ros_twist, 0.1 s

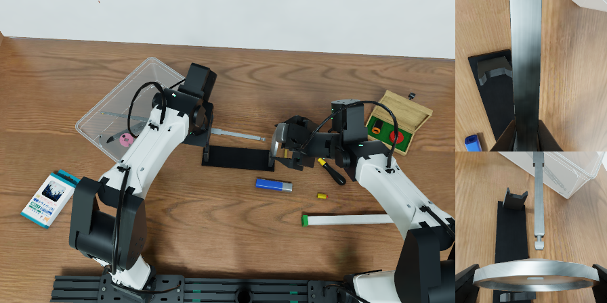R 342 -63 178, 30 78 -55, 93 -12 34, 76. L 378 124 164, 33 -10 -94, 93 -14 34, 14. Camera -23 57 933, 41 0 -91, 4 -100 2

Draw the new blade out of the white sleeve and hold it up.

right_twist: {linear: {x: -0.001, y: 0.004, z: 0.005}, angular: {x: 0.00, y: 0.00, z: 0.00}}
right_gripper: {position: 0.062}
left_twist: {linear: {x: 0.000, y: 0.000, z: 0.000}, angular: {x: 0.00, y: 0.00, z: 0.00}}
left_gripper: {position: 0.000}
